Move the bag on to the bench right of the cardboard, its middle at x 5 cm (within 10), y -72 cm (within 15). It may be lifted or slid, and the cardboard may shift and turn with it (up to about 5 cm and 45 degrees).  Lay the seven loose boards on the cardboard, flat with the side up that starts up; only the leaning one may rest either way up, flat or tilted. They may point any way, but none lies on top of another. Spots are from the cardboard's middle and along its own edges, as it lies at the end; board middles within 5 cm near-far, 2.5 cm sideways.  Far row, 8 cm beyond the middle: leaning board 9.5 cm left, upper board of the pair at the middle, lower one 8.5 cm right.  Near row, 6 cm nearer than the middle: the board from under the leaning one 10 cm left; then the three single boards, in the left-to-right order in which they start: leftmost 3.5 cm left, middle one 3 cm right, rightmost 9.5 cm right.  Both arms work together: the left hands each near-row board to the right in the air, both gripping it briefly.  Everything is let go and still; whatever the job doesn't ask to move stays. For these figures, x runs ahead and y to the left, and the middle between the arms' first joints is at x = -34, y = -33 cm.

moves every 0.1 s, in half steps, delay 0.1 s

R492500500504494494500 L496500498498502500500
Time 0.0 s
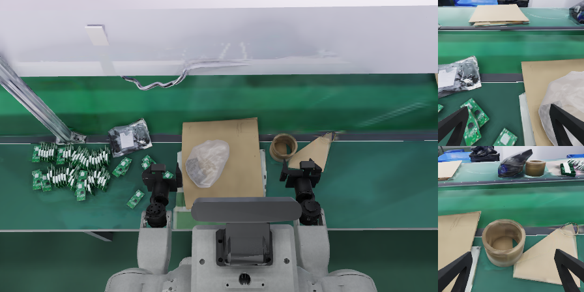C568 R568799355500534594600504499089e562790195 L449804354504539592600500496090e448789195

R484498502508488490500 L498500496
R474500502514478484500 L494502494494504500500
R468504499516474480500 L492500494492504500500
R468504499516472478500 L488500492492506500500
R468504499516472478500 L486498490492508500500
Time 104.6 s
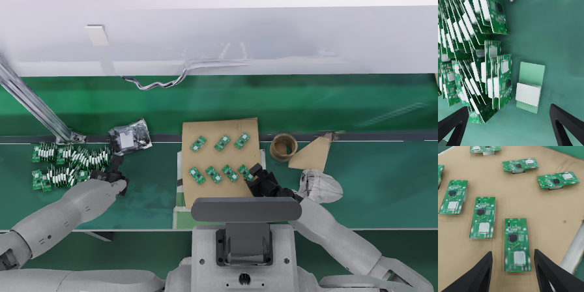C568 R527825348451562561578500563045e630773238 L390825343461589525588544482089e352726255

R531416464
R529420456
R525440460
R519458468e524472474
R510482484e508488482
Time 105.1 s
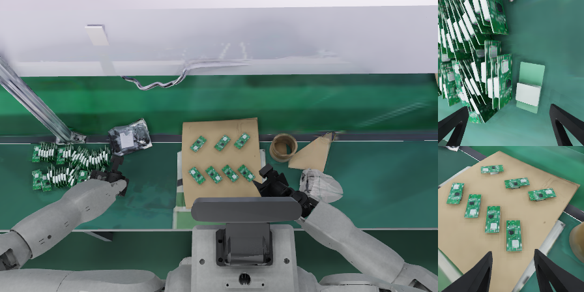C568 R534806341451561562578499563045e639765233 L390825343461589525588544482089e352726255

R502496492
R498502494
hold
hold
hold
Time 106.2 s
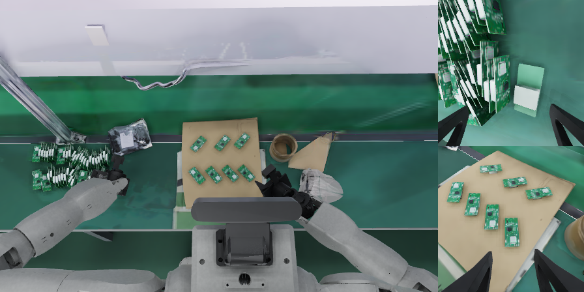C568 R534806340451562562578499562045e640764232 L389827344459589521588545482089e353728257

L496510506494498502500e504496522
L496508508494498502500e502488530
L494504514494496502500
L490496524
L492494524e499476540
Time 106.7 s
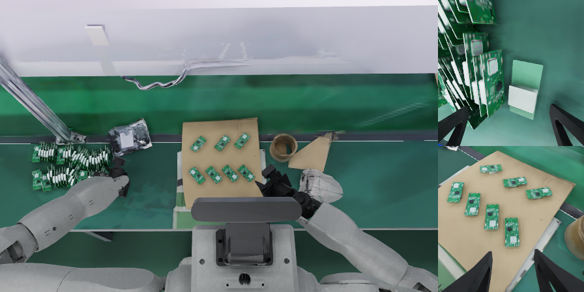C568 R534806340451562562578499562045e640764232 L389831343459590514588543481089e354728261

L498496516e499476532
L500496508e500480524
L500500500500500500500
L500500500
L500504496
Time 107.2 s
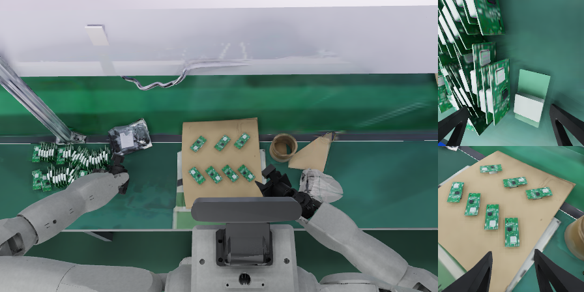C568 R534806340451562562578499562045e640764232 L388831344458589515588545482089e354725265

L498500498
hold
L496502500
L494502504
L490504506
L488504506
L484502506
L482502508e498486508
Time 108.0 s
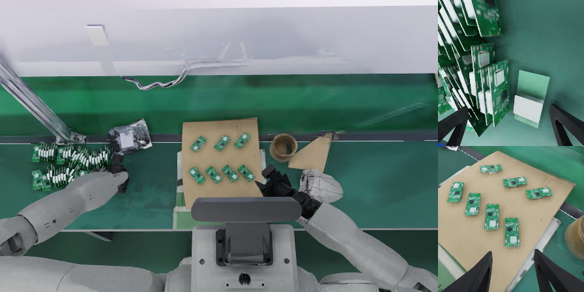C568 R534806340451562562578499562045e640764232 L388831345459590514588543481089e354724266

L478500508e498484508
L474502508
L472500510
L470500508504498504500
L470500508504498506500
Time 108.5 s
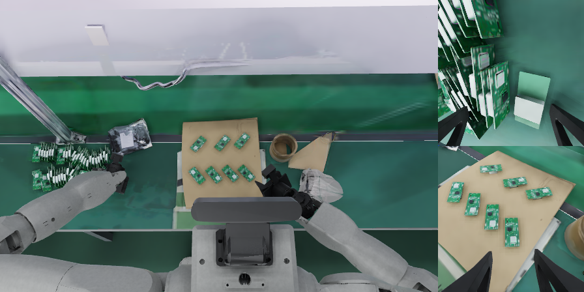C568 R534806340451562562578499562045e640764232 L388831345461591514589541480089e353723266

L474500508504498506500
L474500508504498508500
L474500508504498508500
L474500508504498508500
L472500506504498508500
L472498506504498508500
L472498508504498508500
L474500508504498508500
L480500506504498508500
L484498502504498508500
L488498500504498508500
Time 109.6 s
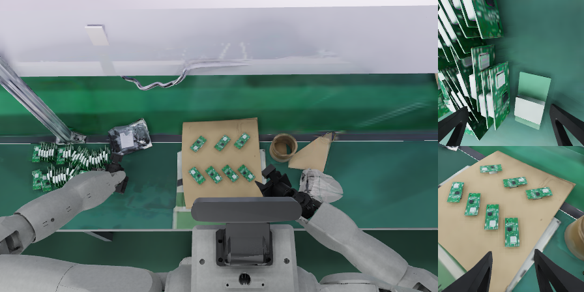C568 R534806340451562562578499562045e640764232 L386831346459590515588544482089e353723266

L506500492
L512500490
L514502490
L512502492
L506502494
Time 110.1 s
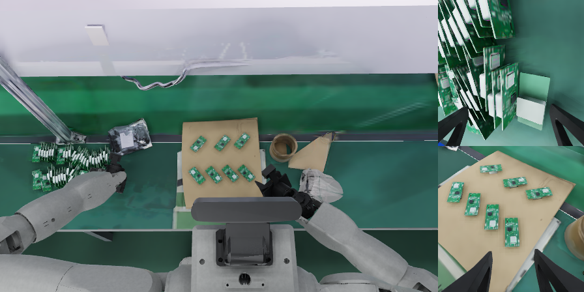C568 R534806340451562562578499562045e640764232 L386831345457589515588545483089e353723266

L502500496
L500502496
L500502496
L502502496
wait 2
L496500498
L492498500
L490498502
L488500504
L486498506
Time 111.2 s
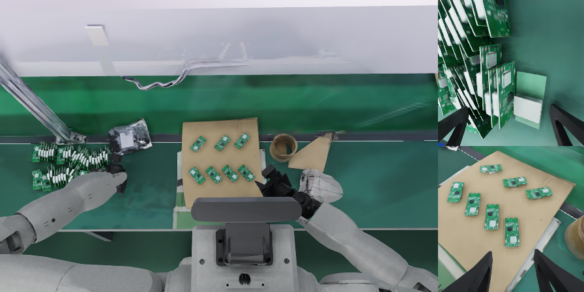C568 R534806340451562562578499562045e640764232 L387831345458589515588545483089e353723266

L488498506
L486498506
L484500506
L484498506
L486498506
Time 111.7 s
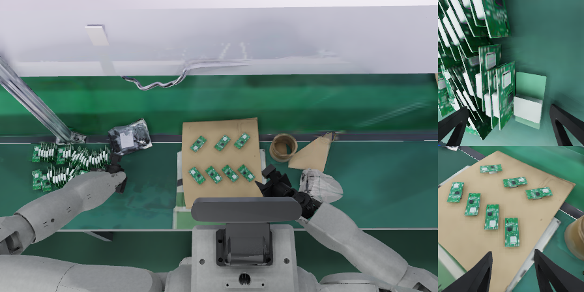C568 R534806340451562562578499562045e640764232 L386831345459590515588543482089e353723266

L486498504
L486498506
L486498506
L488498504
L488498504
L486498504
L490496502
L492494500
L492492500
